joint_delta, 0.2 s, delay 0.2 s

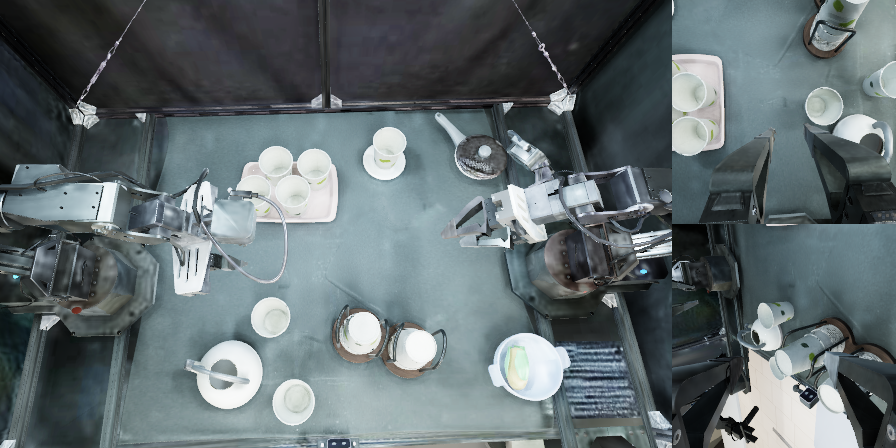R joints -3 -49 44 3 44 88, 0 -186 276, 0 76 -65, -2 -65 -76, 61. L joints 0 -25 27 -1 59 -1, -6 144 248, -1 -48 -88, -100 1 1, 25. Camera -175 9 838, 34 -2 -94, -4 -100 1

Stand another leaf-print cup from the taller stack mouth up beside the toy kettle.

done
